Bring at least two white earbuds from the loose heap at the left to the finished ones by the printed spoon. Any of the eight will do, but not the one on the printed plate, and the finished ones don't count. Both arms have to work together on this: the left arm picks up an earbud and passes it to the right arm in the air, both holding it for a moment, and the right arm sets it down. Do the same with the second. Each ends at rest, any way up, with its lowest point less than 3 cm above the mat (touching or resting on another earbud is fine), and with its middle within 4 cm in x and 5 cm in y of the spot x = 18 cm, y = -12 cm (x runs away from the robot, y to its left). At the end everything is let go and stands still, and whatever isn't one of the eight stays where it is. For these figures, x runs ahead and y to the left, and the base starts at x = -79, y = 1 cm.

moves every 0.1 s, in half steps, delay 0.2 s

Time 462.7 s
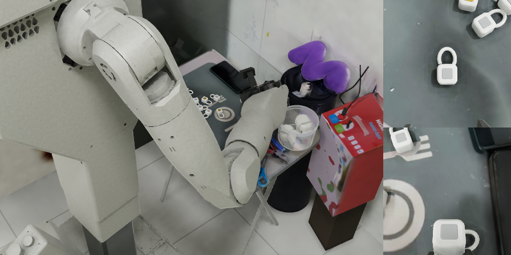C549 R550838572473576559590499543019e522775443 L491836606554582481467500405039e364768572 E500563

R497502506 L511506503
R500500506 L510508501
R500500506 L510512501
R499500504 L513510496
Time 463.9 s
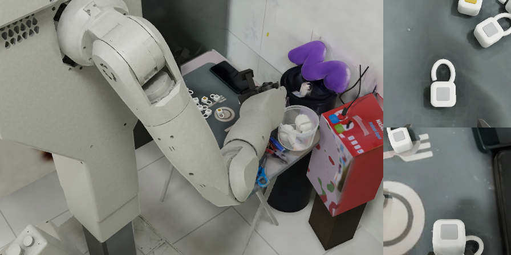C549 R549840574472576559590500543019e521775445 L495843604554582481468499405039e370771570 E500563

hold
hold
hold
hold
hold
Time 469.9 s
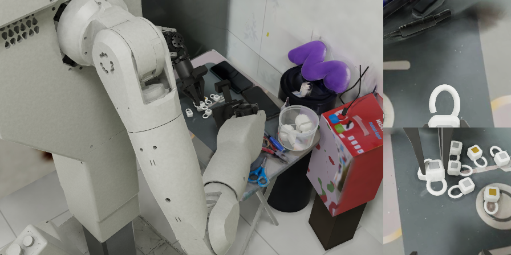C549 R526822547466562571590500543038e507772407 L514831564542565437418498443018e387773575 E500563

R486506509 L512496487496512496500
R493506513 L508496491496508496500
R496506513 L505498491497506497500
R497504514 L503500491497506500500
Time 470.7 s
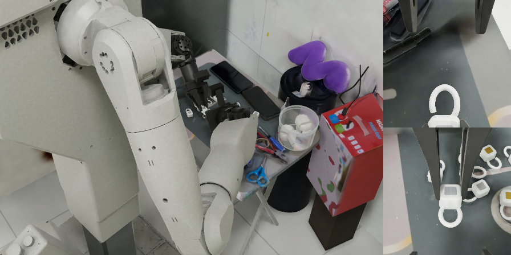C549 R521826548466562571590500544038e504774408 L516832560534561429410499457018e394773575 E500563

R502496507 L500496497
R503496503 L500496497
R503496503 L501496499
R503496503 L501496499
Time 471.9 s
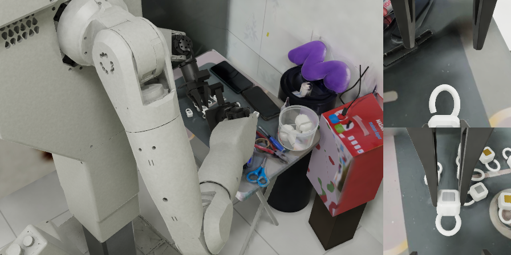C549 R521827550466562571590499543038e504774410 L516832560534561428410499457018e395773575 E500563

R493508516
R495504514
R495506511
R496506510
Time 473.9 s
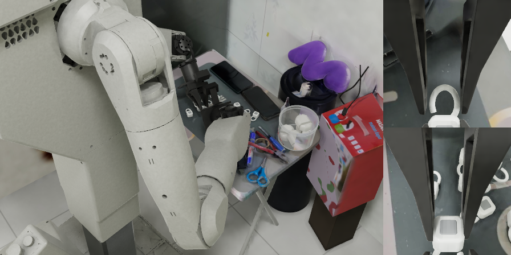C549 R518833557466561571590499543022e502778417 L516832560534561428410499457018e395773575 E500563

R500496500500500500493
R500498500500500500495
R500498500500500500495
R500498500500500500507
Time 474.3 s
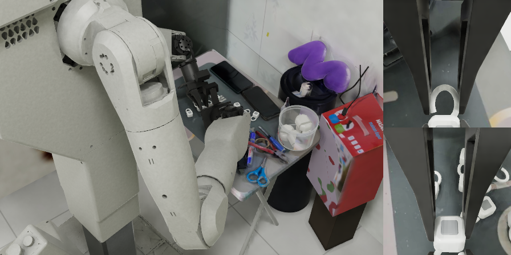C549 R518833557466561571590499543018e502778417 L516832560534561428410500457018e395773575 E500563

hold
hold
hold
hold
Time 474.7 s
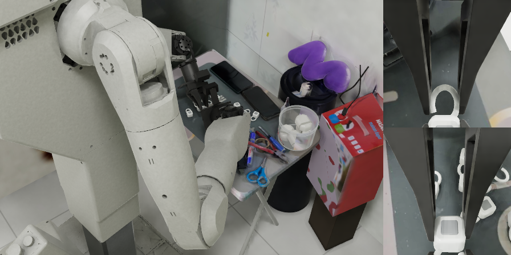C549 R518833557466561571590499543018e502778417 L516832560534561428410500457018e395773575 E500563

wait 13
R500496500
R500496500
hold
hold
hold
hold
hold
hold
hold
L500498500499500499517
L500498500499500499517
L501496501501498499512
L501496501
hold
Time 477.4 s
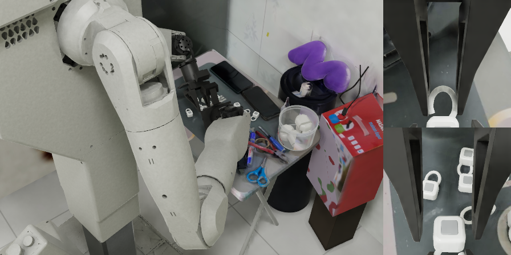C549 R518833557466561571590499543018e502778417 L516832559534560428410500457033e395773575 E500563

hold
hold
R505490491 L497494509
R511484486 L493486513
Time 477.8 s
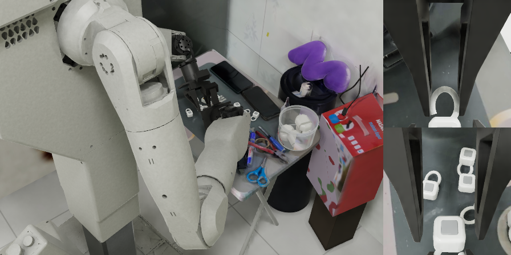C549 R518833557466561571590499543018e502777417 L516832560534560428410500457034e395773575 E500563

R531482482 L488476524
R552480481 L484470534
R569492494494504497500 L481468540
R577500510490508496500 L481468540
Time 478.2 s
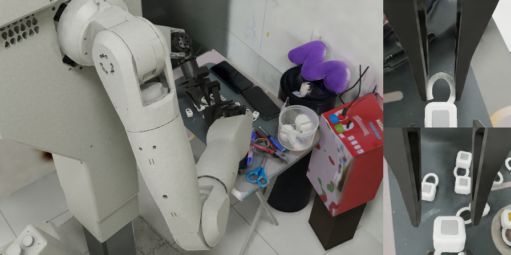C549 R520831556466561572590499543018e503777417 L516829562535560428410501457034e393773576 E500563

R560498516493506496500 L486476526
R553502526493508496500 L488478524
R553518532487512496500 L488474524
R536514526491508497500 L493478519
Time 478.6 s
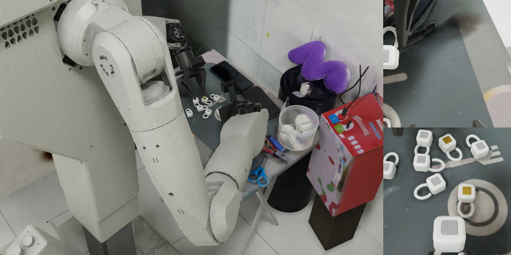C549 R533831557471565570592499539018e509776419 L512825568535560428410501457034e390771579 E500563

R527516529491508497500 L493482521
R530524535489510495500 L492480517
R523536539486512495500 L492482514
R514530544490510496500 L495484517
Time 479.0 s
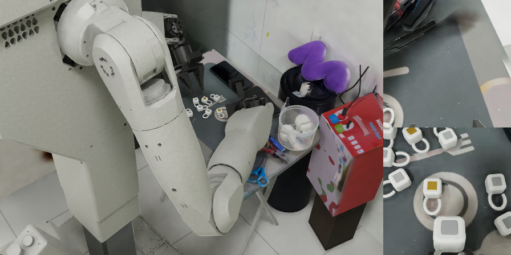C549 R540836561477571566594500533018e510777427 L510822571535560428410501457034e389769581 E500563

R504530537494506497500 L496490510
R498528531 L499490504
R496528521 L500492503
R498524520 L500492503
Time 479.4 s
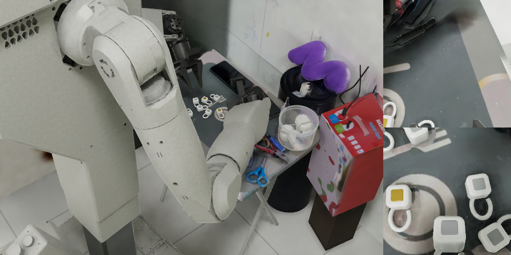C549 R542843568482576563596500527018e510779436 L510821573535560428410500457034e388769582 E500563

R497518517 L500492503
R497512517 L500492503
R500508511 L500494503
R500506508 L500496500
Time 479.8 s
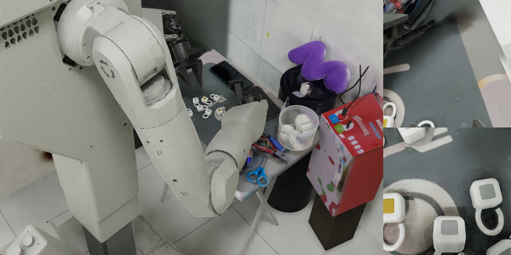C549 R541849571482576562596500527018e509780441 L509821573535560428410500457034e388769582 E500563

R501500504 L500496500
R500496503
R501496501
hold
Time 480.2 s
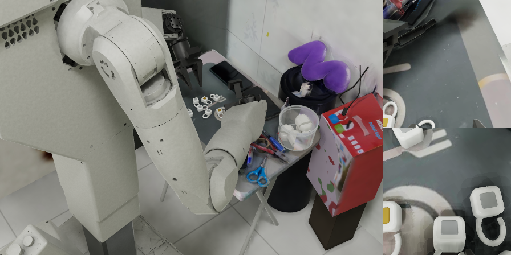C549 R541850573482576562596500527018e508780442 L509820573535560428410500457034e388769582 E500563

R501498501499500499514
R501498501499500499511
R501496501500500500506
hold
hold
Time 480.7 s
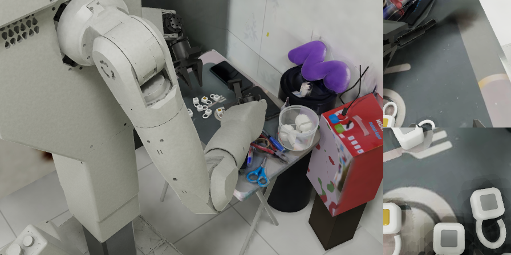C549 R541850573483576562596499528029e508780443 L509820573535560428410500457034e388769582 E500563

hold
R503488494
R503480491
R504466482
R508454474
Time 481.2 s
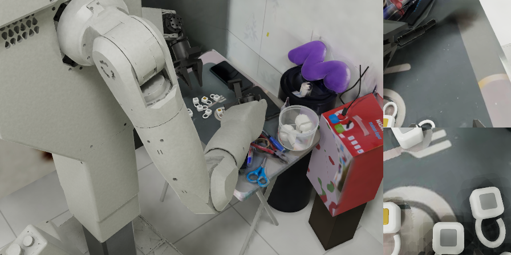C549 R541849573483576562596500527029e509780442 L510820573535560428410500457034e388769582 E500563

R512452464
R512456464
R505470474
R504474479
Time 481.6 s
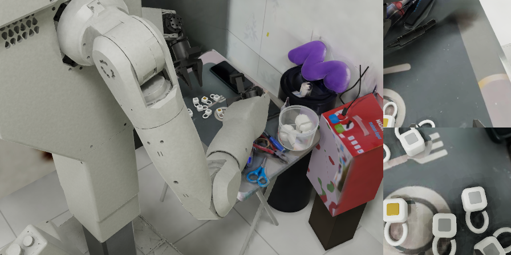C549 R543840570483576563596499527029e510779437 L510820573535560428410500457034e388769582 E500563

R502476480
R502476480
R507484484
R504486487
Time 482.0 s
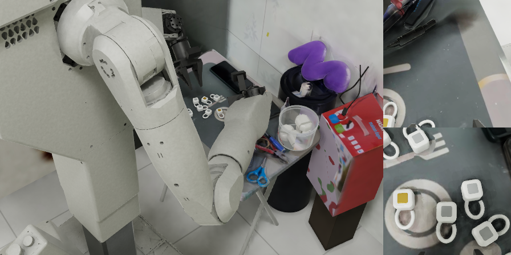C549 R543835567483576563596499527029e511778433 L510820573535560428410500457034e388769582 E500563

R501488487
R501486487
R503486486
R503486486
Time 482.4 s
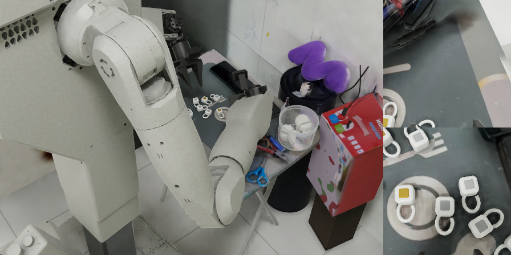C549 R544833565483576563596499527029e512778431 L510820573535560428410500457034e388769582 E500563

R503486486
R501492490
R501496493
R500498494
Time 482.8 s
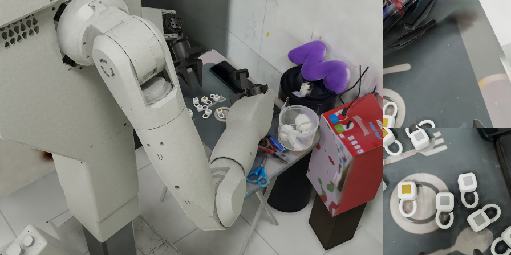C549 R544831563483576563596499527029e512777429 L509820573535560428410500457034e388769582 E500563

R500498494
R501498496
hold
hold
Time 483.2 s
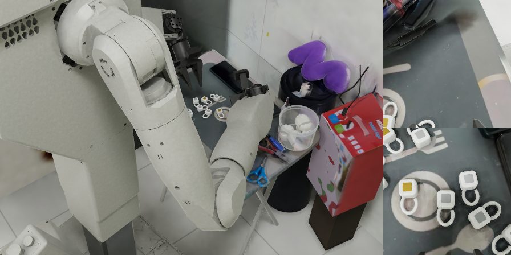C549 R544831563483576562596499527029e513777429 L509820573535560428410500457034e388769582 E500563

hold
hold
hold
hold
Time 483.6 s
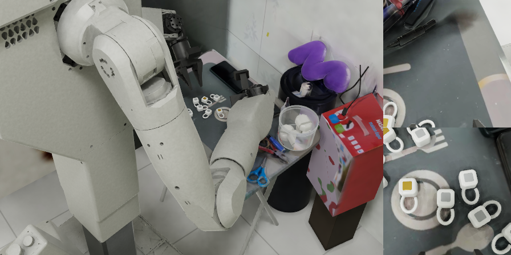C549 R545831563483576562596499527029e513777429 L510820573535560428410500457034e388769582 E500563

hold
hold
hold
hold
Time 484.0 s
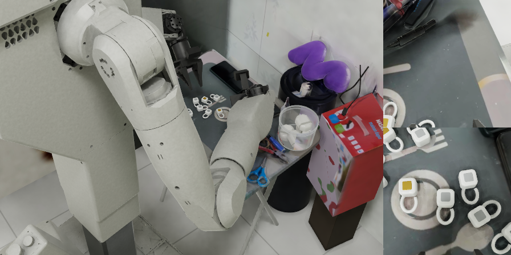C549 R545831563483576562596499527029e513777429 L510820573535560428410500457034e388769582 E500563

hold
hold
hold
hold
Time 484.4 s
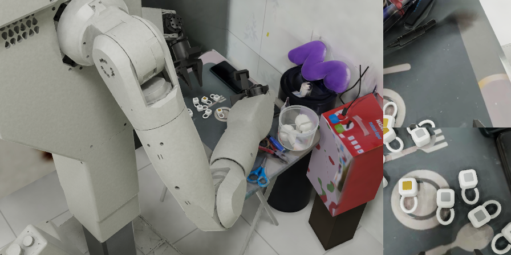C549 R545831563483576562596499527029e513777429 L509820573535560428410500457034e388769582 E500563

hold
hold
hold
hold
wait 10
done
